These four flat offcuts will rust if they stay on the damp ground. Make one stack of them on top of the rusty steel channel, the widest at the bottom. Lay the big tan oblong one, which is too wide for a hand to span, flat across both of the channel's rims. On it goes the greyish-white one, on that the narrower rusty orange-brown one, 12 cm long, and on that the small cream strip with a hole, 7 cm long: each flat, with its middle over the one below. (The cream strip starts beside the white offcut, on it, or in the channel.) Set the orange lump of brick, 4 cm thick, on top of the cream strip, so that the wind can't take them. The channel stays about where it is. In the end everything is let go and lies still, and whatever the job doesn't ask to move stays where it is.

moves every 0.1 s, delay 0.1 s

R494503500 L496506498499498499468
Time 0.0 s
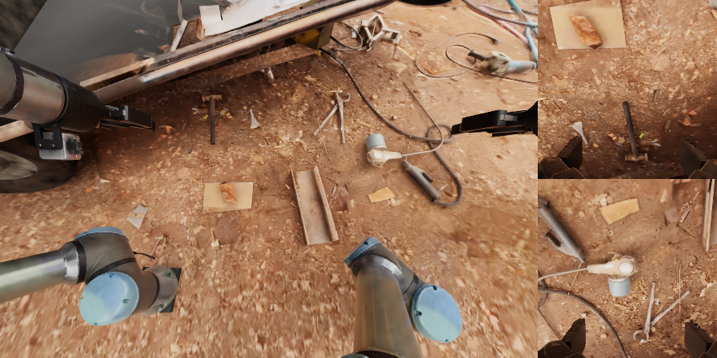C564 R612586320500587549400498504087 L418584325502588547400500504088

R488506500499499500500 L492511497499495499468
R471515500497498499500 L482526492497489497469
R459521500496497499500 L475537489496484496485
R444529500495496499500 L465551484493479495500
R438531500495496499500 L462555483493476494500
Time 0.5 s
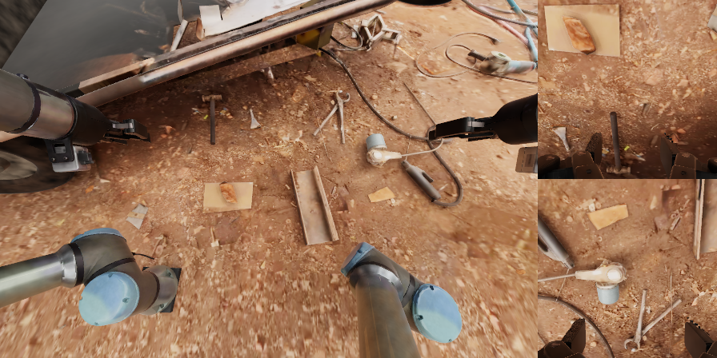C564 R601592321500589545400499502087 L411595322498590543401504488056

R434534500494495499500 L459559481492475494500
R434534500494496499500 L459559481493475494500
R435534500494495499500 L459560481493475494500
R434534500494496499500 L460559482493475494500
R435535500494495499500 L460559482493475493500
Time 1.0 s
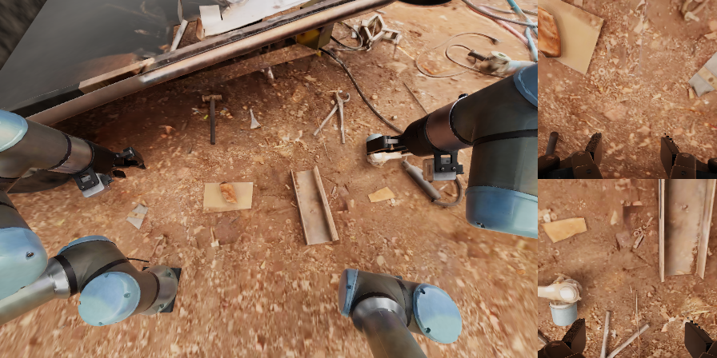C564 R571607321498593537400500494087 L392622314492595530414508450056

R434535500494496499500 L460559482492475494500
R434535499494495499500 L460561481492474494500
R434534499494496498500 L460561482492475494500
R435533500494495498500 L460561481492475494500
R435533501495496499500 L460561482492475494500
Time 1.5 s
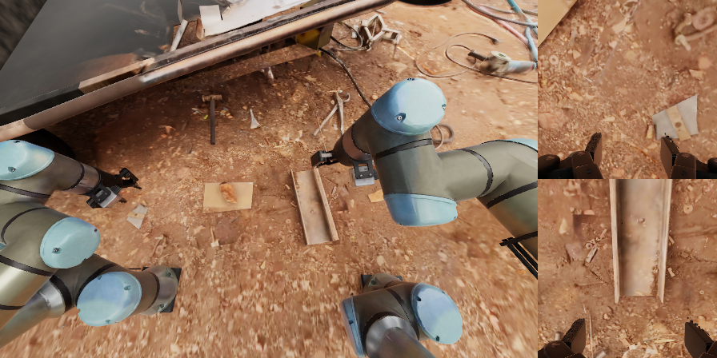C564 R540624321498596527401501487087 L374650305493599515442508419056

R434533501495495499500 L463557482492476494500
R434533500495496499500 L465553484493478495500
R434533500494495499500 L472543486494482496500
R434533500494496499500 L477536488495485497500
R434533501494496499500 L485523492497490497500
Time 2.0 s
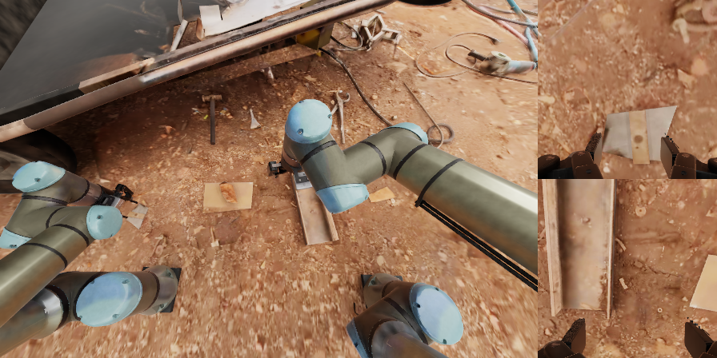C564 R510639321498598519402501480087 L358674298498600502473502404056

R434534500494496499500 L490516495498494498500
R434534500494495499500 L496507498
R433534500494495499500 L499504499
R434534500494495498500
R435534500494496498500
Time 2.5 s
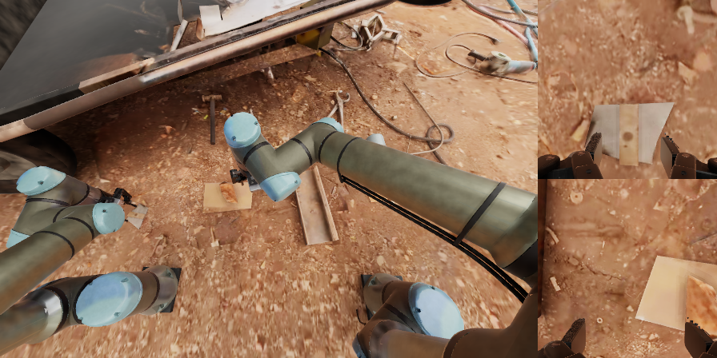C564 R480655321498600509404501473087 L354679297500600500480500402056

R439533499494495499500
R443531499493495499500
R455528499495496499500
R465526500
R482521499
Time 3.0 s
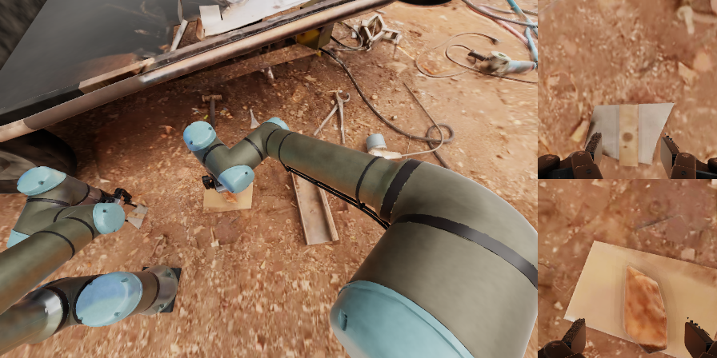C564 R454669321500600500406500466087 L354679297500600500480500402056

R491516500
R499508500
R500505499
hold
hold
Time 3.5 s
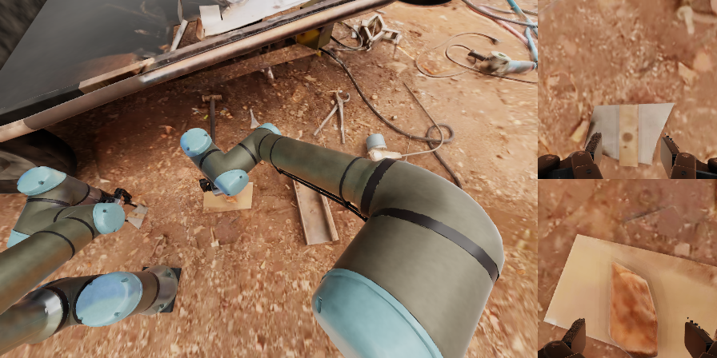C564 R451674321500600500406500466087 L354679297500600500480500402056

hold
R500504500 L500504501500499500482
R499507500500501500500 L499508501500499500482
R499515499 L499515501500499500483
R499521499 L499519501
R500523499 L500519501
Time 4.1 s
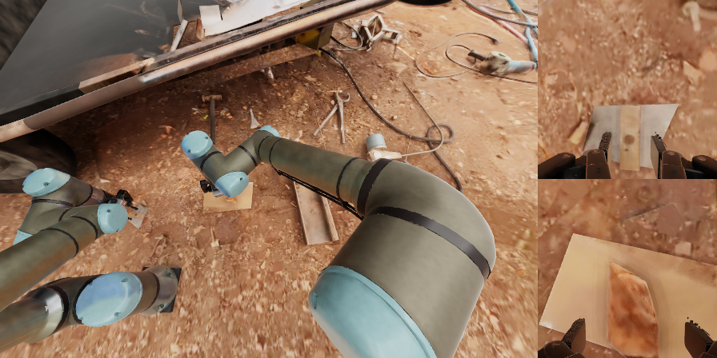C564 R451677321500600500406500467087 L354683297500600500481500402038

R500521500 L500516500
R501517500 L500511500
R500515500 L500507500
R500509500 L500503500
R500506500
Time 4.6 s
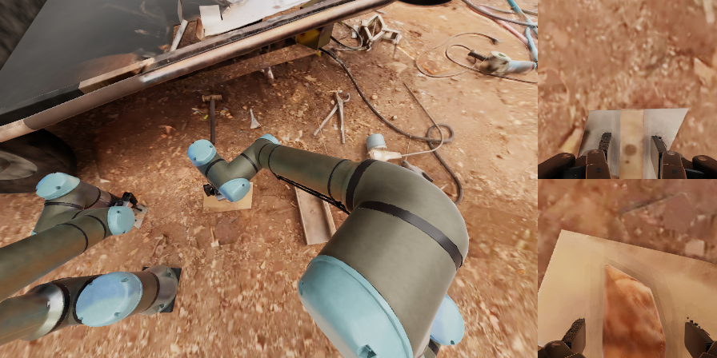C564 R451685321500600500406500467087 L354688297500600500481500402038

R501503500
R500502500
hold
hold
hold
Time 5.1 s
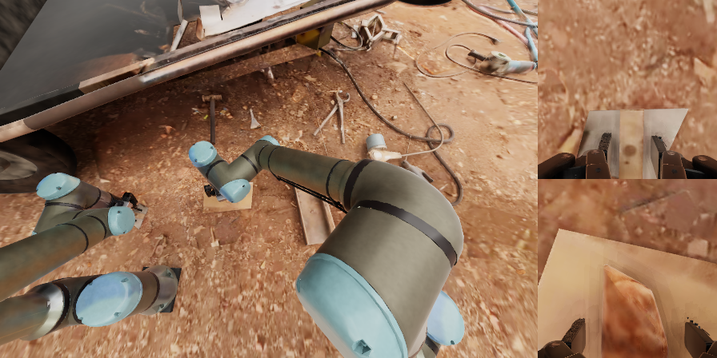C564 R451687321500600500406500467087 L354689297500600500481500402038

hold
hold
L500501500
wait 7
L500501500
hold
hold
hold
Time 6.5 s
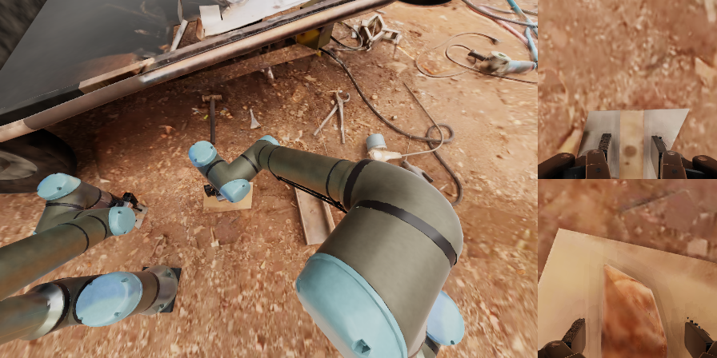C564 R451687321500600500406500467087 L354689297500600500481500402039

hold
hold
hold
L500499500
L500498500
L500498500
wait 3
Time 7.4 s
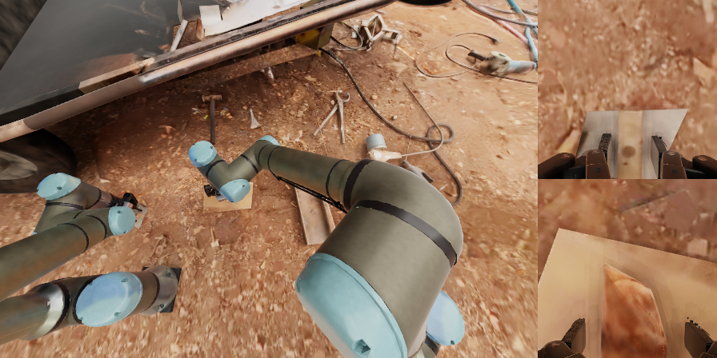C564 R451687321500600500406500467087 L354689297500600500481500402039

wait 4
R500500500500501500460 L500500500500500500461
R500500500500501500460 L500500500500500500461
R500500500500500500460 L500500500500500500462
R500500500500500500460 L500500500500500500478
R500500500500500500460 L500500500500500500479
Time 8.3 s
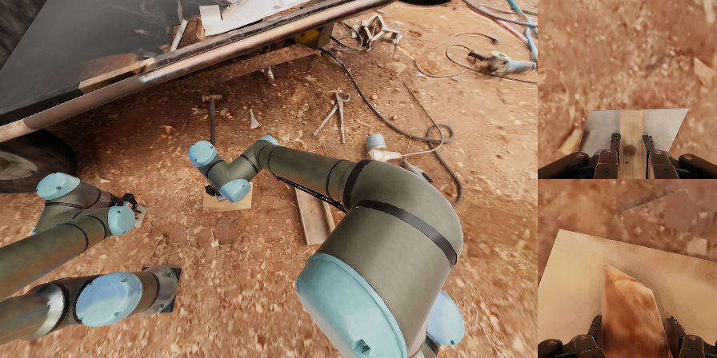C564 R451687321500600500405500467058 L354689297500600500481500402021

R500500500500500500460 L500500500500500500479
R500497500500500500460 L500497500500500500479
R500495500 L500495500
R500488500 L500488500
R500480500 L500483500
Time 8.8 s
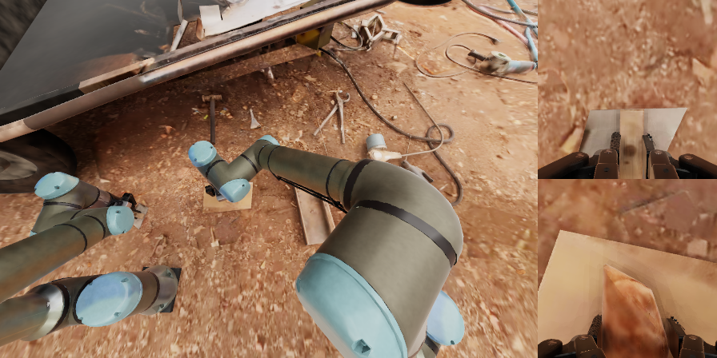C564 R451686321501600500405500467058 L354687297500600500481500402021

R499478500 L500482500
R499481501 L500485500
R499489501 L500492500
R500493501 L500496500
R500497501
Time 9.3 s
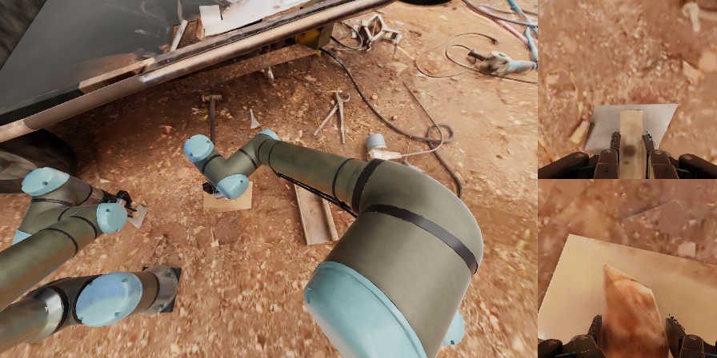C564 R451680321501600500405500467058 L354681297500600500481500402021

R500497501
R500498500
R500498500
R500498501
R500498501
R500498501
R500498500
R500498500
R500498500
R500498500
R500498500
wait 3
R500493500 L506500504
R501487499 L512501507
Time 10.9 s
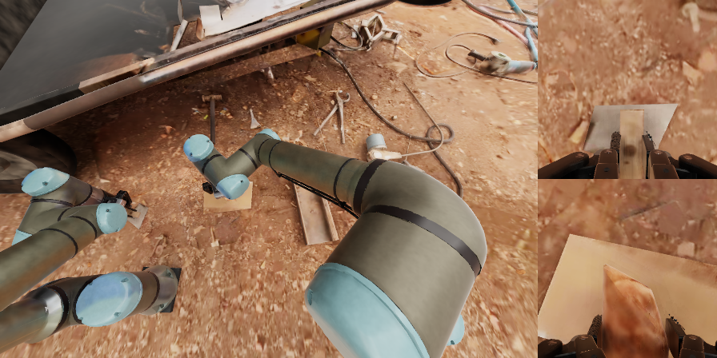C564 R451679321500600500405500467058 L354681297500600500481500402021

R510481483 L530501516
R518481468 L543502522
R529488449 L553502528
R533495442 L552503528
R536499436 L547505526
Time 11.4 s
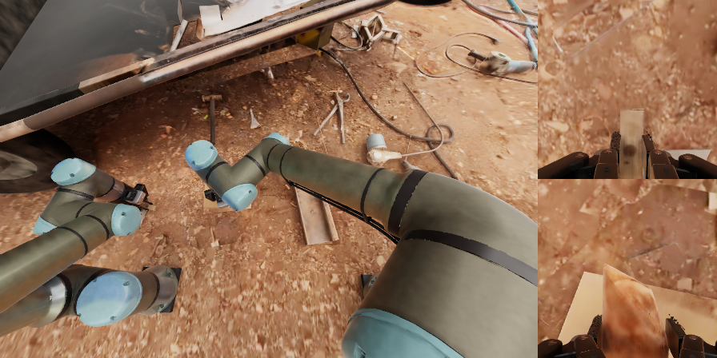C564 R458672308500600500405500468058 L371681306500600500481500402021

R535499437 L541507522
R532504443 L528513515
R530509449 L519517511
R521521464 L507517504
R514529476 L503513501
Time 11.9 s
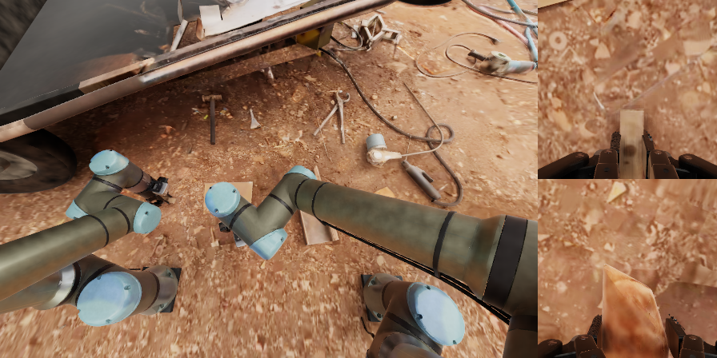C564 R473675282500600500405500467058 L386686314500600500481500402021

R505532490 L499507499
R503529495 L500504500
R500520499
R500514499
R500507499
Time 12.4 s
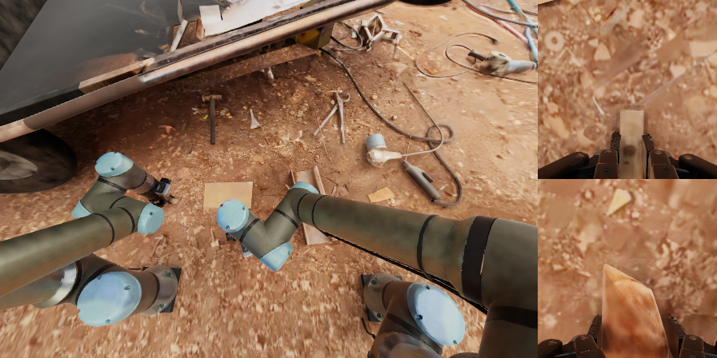C564 R476686277500600500405500468058 L386688314500600500481500402021

R501504499
R501502499
hold
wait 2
R500501500500500500518 L500499500500500500539
R500501500500500500518 L500499500500500500539
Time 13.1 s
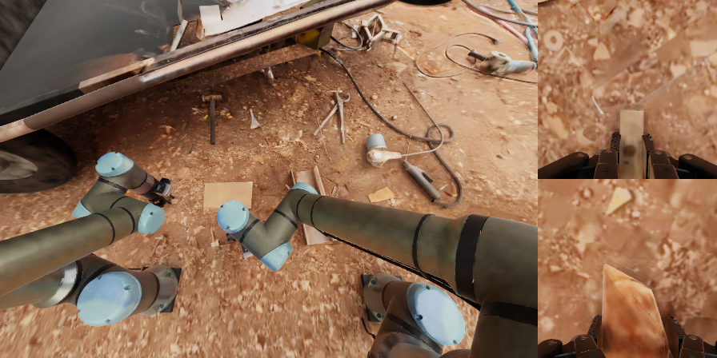C564 R476687277500600500405500468058 L386689314500600500481500402021

R500494500500500500518 L501492500500500500539
R500488500500500500514 L502485501500500500530
R499473508 L516481503501508499517
R498462515 L528483505502517499500
R495466538499508503500 L540489506503533498500
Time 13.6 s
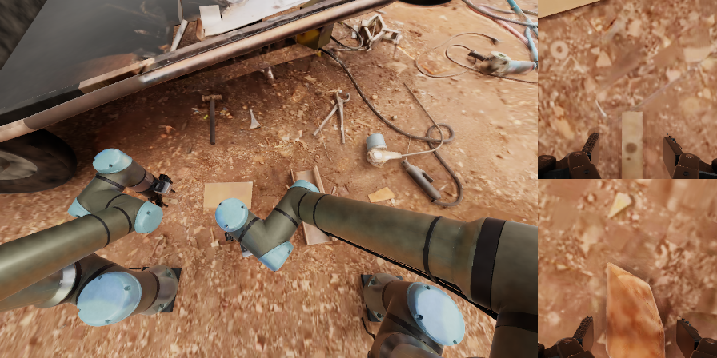C564 R476681278500600500405500467076 L389684314500600500476500403060

R494478554499516506500 L542493506503544497500
R493491567499521508500 L549497506503551496500
R493497566499519507500 L554499506503551496500
R493503563499519507500 L554500506502548497500
R493506559499520507500 L551500506502545497500
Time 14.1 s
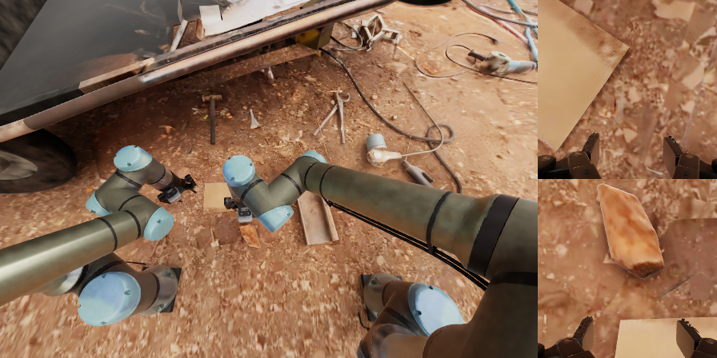C564 R473674303491600500401491491076 L411682317506600502418506442060

R495513543499513504500 L541500505502536498500
R497519530500505501500 L534500504502530498500
R499519513 L521500502501519499500
R500515507 L515500502501513499500
R500507502 L506500500500505499500
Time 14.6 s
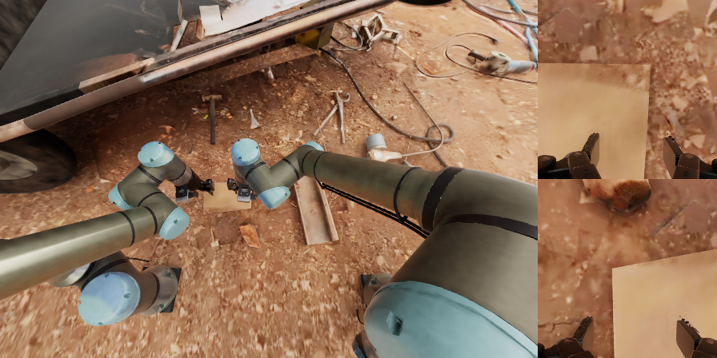C564 R471680319486599501401486505076 L427682318510600501401510489060

R501504500 L503499500
L501499500
hold
hold
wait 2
R499502501500500500484 L501502499
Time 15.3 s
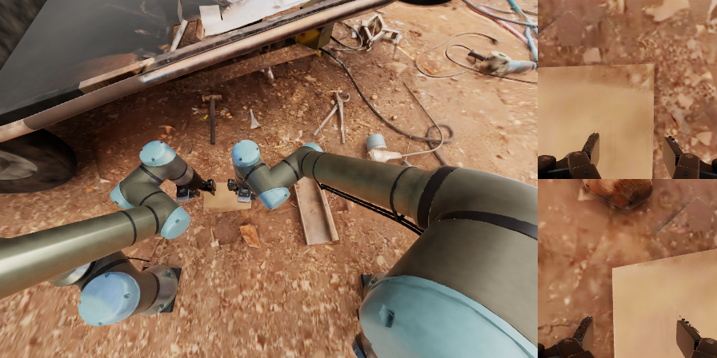C564 R471681319486599501401486505076 L428682319510599501401510492060

R497503501500500500484 L502504500
R494508502500499500485 L504509500
R491511502 L505513499500499500500
R493513502 L504514499
R495513501 L501513499
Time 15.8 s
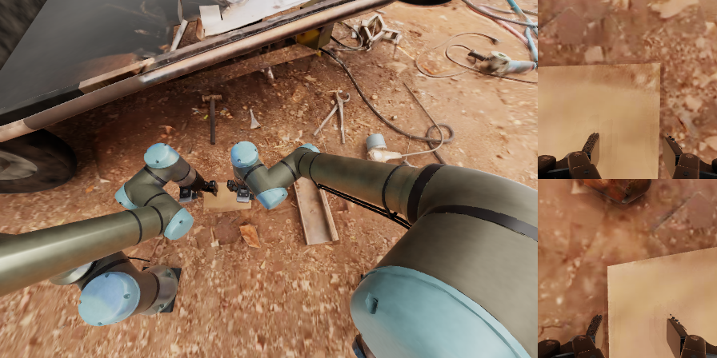C564 R470684320487599501401486505060 L430685319511599501401511491060

R498511500 L500510500
R499510499 L499509499
R500506499 L500506500
R499505499 L499504499
R499502499
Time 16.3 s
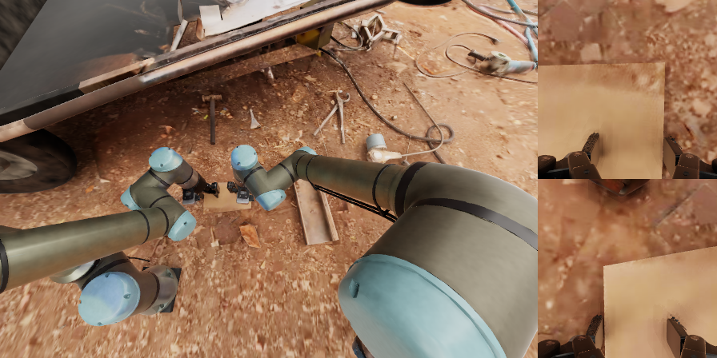C564 R469688320486599501401486505060 L430689319511599501401511491060

hold
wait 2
R500501500 L500501500
R500502500
hold
hold
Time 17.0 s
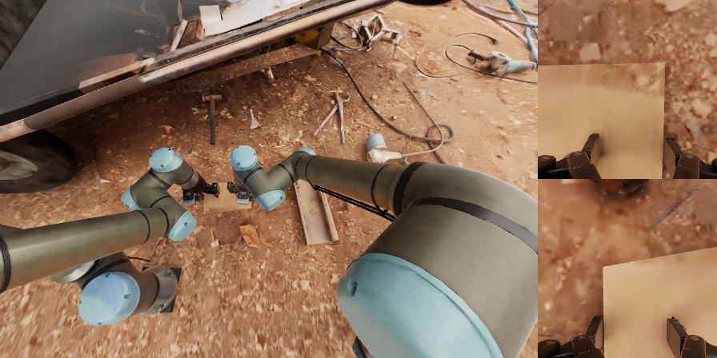C564 R469689320486599501401486505060 L430690318511599501401511491060

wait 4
L500501500
hold
hold
L500500500
L500500500
hold
hold
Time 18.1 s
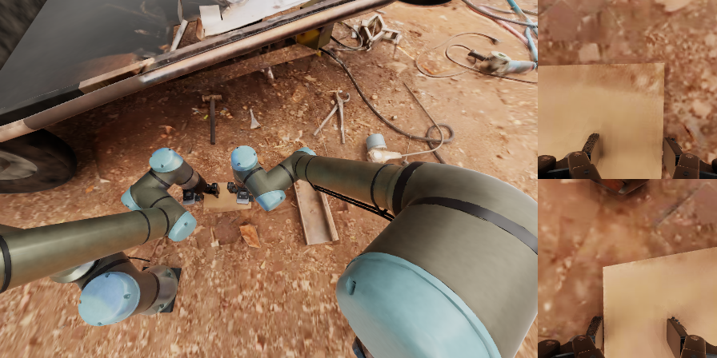C564 R469689320486599501401486505060 L430690318511599501401511491060

L500499499
L500498499
L500497499
L500497500
L500497501
L500498501
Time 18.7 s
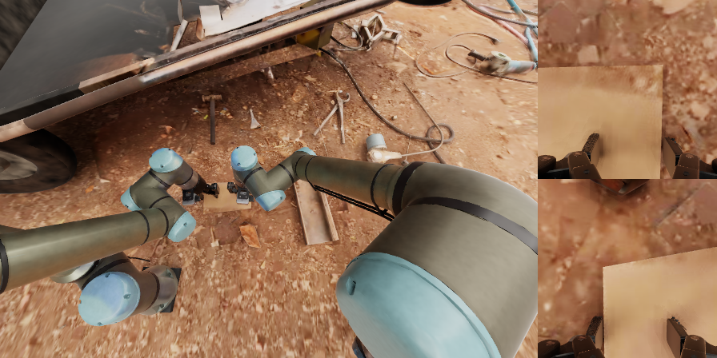C564 R469689320486599501401486505060 L430690318510599500401510491060

L501497501
L501498501
R500501500 L501498501
L501498501
L501498501
L501498501
L501498501
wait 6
R500499500 L500501500
R500497500 L500503500
R500497500 L500502500
R500498500 L499502499
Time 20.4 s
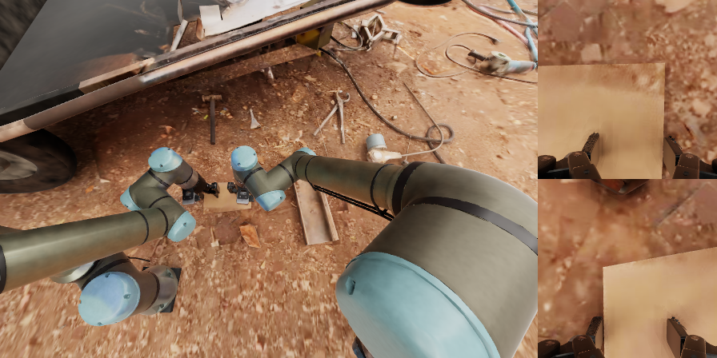C564 R469689320487599501401487505060 L430689319511599501401511491060

R499497501 L499502499
R499497501 L499501499
R499497501
R499497501 L499501499
R499497501
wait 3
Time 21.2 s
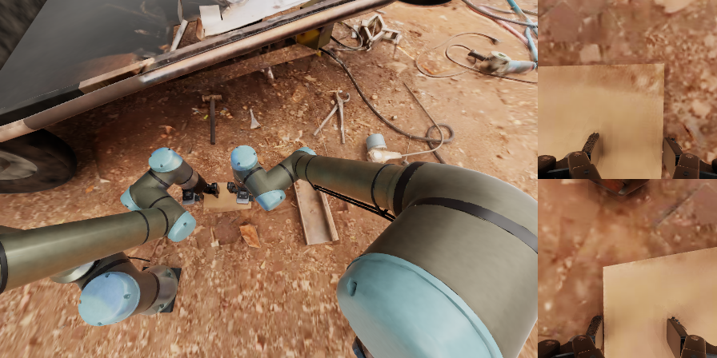C564 R469689320487599501401487505060 L430689318511599501401511491060

hold
hold
L500501500
L500502500
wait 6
R499500500
R498500500
R495501500
R494501499
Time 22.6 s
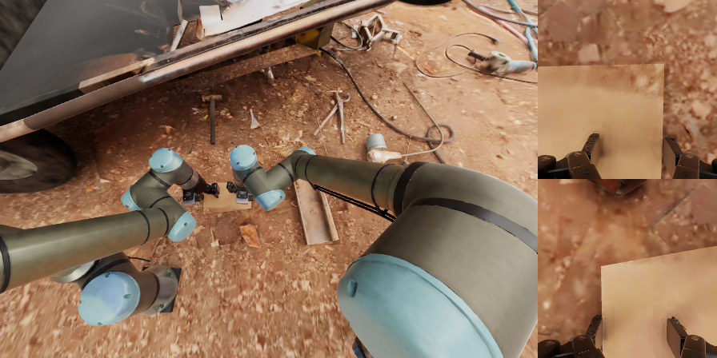C564 R468688320486599501401486505060 L430690318511599501401511491060

R494502499
R496502499
R497503499
R497502499
R498502499
